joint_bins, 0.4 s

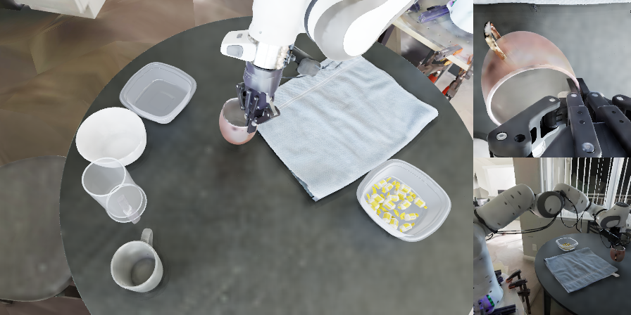R joints -5 60 -11 -58 28 132 -16, 843 -134 120, 32 12 -94, 13 98 17, 5. Camera 1140 153 763, -30 -35 -89, -74 67 -1

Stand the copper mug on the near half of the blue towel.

129 128 127 128 128 128 129 0
